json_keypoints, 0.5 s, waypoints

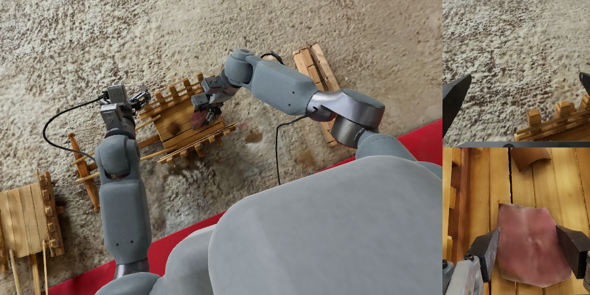R 440 35 53, -12 52 -85, 99 13 -6, 56. L 550 217 240, 82 -12 -56, -14 -99 1, 101. Camera 108 58 1191, 18 -6 -98, -31 -95 0
{"right": {"points": [453.7, -27.4, 154.9, 401.8, 30.2, 55.7, 477.4, 39.9, 51.1]}, "left": {"points": [451.5, 231.5, 307.9, 541.2, 157.1, 240.7, 557.9, 277.3, 239.5]}}

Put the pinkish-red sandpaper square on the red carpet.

{"right": {"points": [428.0, -41.8, 283.3, 380.4, 16.9, 183.4, 451.5, 25.2, 180.1]}, "left": {"points": [451.2, 233.0, 307.5, 540.8, 158.7, 240.2, 557.5, 278.9, 239.3]}}
